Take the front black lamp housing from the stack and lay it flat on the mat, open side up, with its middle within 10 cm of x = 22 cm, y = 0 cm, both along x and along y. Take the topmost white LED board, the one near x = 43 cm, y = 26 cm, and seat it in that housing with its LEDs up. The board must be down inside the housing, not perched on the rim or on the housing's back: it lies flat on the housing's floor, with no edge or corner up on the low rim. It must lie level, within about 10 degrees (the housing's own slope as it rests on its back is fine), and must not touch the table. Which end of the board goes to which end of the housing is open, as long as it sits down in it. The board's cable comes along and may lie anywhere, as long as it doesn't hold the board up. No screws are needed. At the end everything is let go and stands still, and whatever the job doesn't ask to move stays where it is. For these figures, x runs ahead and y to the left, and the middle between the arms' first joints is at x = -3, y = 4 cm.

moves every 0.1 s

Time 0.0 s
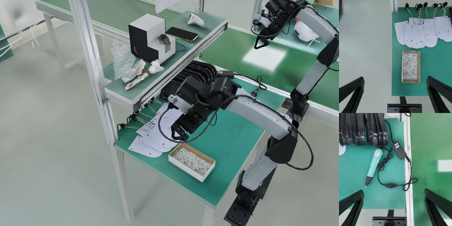C545 R607693567461588525557502582098 L505690423461588526558501582098

L502506511503499499495
L503511522507498498495
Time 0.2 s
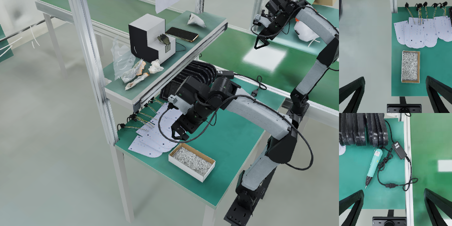C545 R607693567461588525557502582098 L505691424462589527558500581095

L505516534511497497489
L504514539514495499492
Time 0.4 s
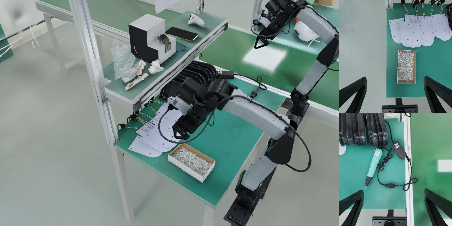C545 R607693567461588525557502582098 L507696429466589529558496581088

L504510543517494500500
L501503534515494501500
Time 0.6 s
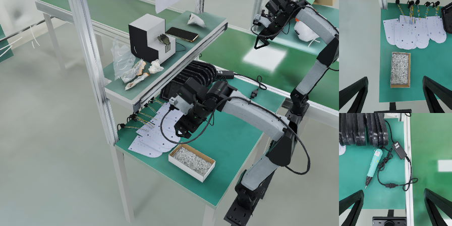C545 R607693567461588525557502582098 L508700435467588533557491582086

L500502535516494501491
L499504537517493500491
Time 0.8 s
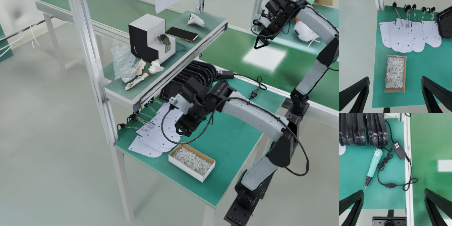C545 R607693567461588525557502582098 L508702439466587537555486583080

L503509543518494499495
L501504535516495499500
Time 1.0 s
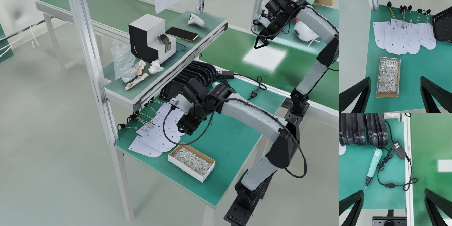C545 R607693567461588525557502582098 L510706445468585541553481583078

L500502536517494500491
L499501539518494500491
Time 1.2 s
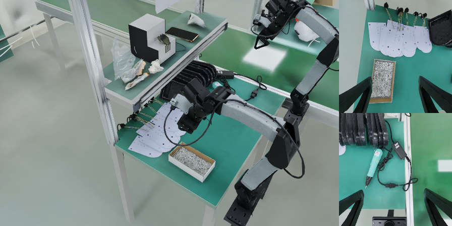C545 R607693567461588525557502582098 L510708450467583545551475583071

L502506545518495499495
L501502537516495500500
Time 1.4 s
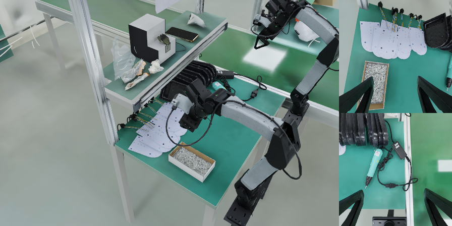C545 R607693567461588525557502582098 L512711456468581549549470582069

L499502538516495500491
L498504541517494499492
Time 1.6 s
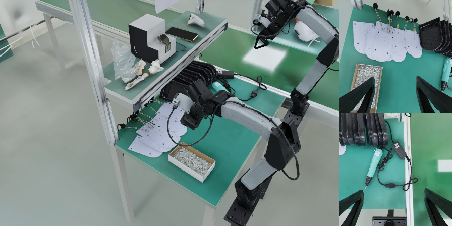C545 R607693567461588525557502582098 L513712460468578554547464580063

L499509546518494498500
L497507537515495498500
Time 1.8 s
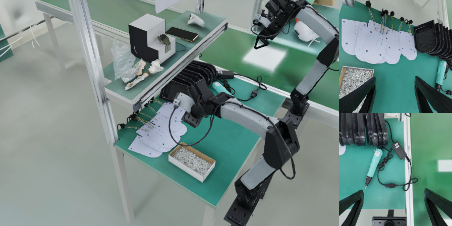C545 R607693567461588525557502582098 L514715467469575558545458579061

L495506538515494499491
L494503541516494499491
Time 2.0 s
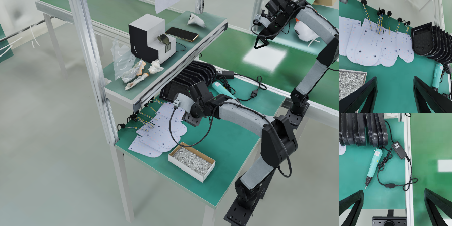C545 R607693567461588525557502582098 L514717471468572561543453577055

L497507548517494499495
L497505538514495499500
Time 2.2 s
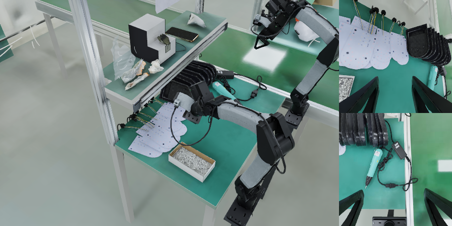C545 R607693567461588525557502582098 L515719476469570564542449575052

L495504538515494499491
L494501541517494499491
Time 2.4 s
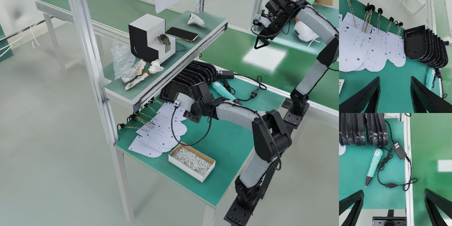C545 R607693567461588525557502582098 L515722483469566568539444573046

L496505547518494499500
L497505538515495499500
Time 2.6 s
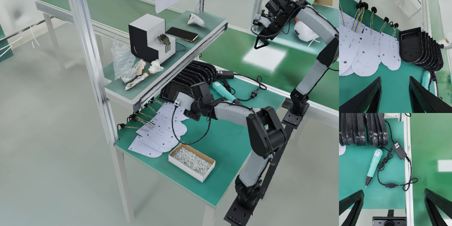C545 R607693567461588525557502582098 L516726489469563571537439570044

L495503538515495499492
L494499541517494499492
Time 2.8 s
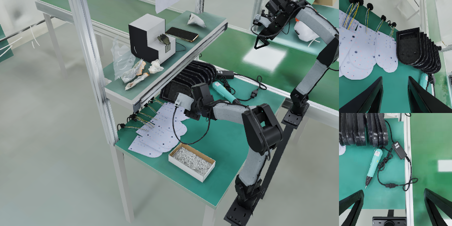C545 R607693567461588525557502582098 L516728494468560574534435567038

L495501547518494498495
L496500539515495499500
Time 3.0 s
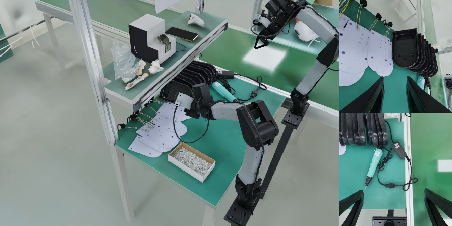C545 R607693567461588525557502582098 L517731500469557576532431565036

L495497539516495499491
L493493543518494500491
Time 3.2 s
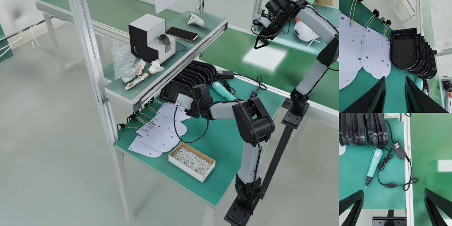C545 R607693567461588525557502582098 L517734504468554578529427562030

L494494550520494499495
L494492542517495499500
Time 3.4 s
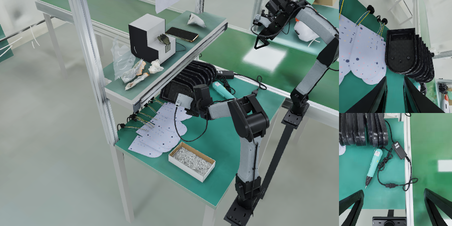C545 R607693567461588525557502582098 L517737511467550580527423559027

L494489540518495500492
L493485538518495500492
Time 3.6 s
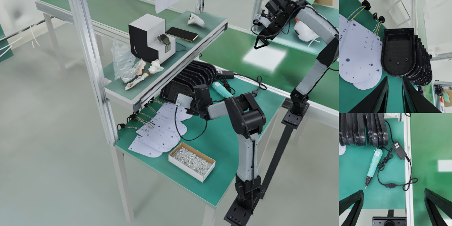C545 R607693567461588525557502582098 L517738516466546582525420555022

L494487539517495500500
L496491534515496500500
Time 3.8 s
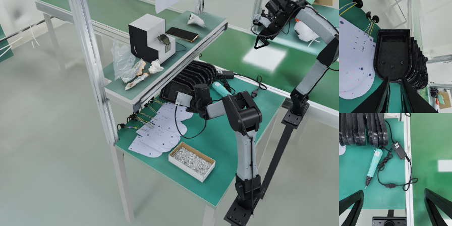C545 R607693567461588525557502582098 L517738521465541584523417550020

L496490528513496500500
L495488522511497500500
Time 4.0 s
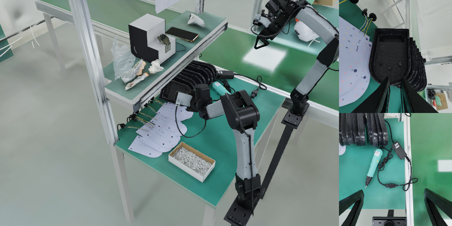C545 R607693567461588525557502582098 L517739524465539585522415548020

L495488519510497501500
L496489517509498501500
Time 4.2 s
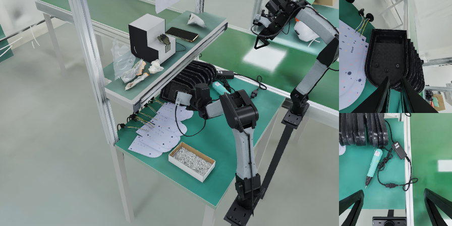C545 R607693567461588525557502582098 L517739525464537586521414546020

L497492517508498501500
L498494516507499500500
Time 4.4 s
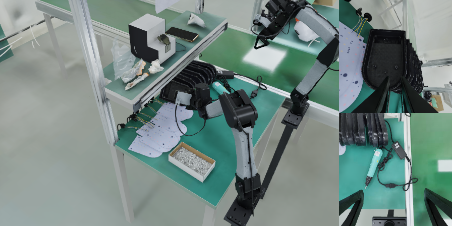C545 R607693567461588525557502582098 L516739527463534586521412544020

L498494516507499500500
L498494516507499500500
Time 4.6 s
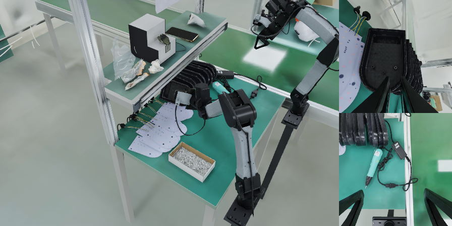C545 R607693567461588525557502582098 L516739529463533587520412542020

L498493514506499501500
L499493511505499501500
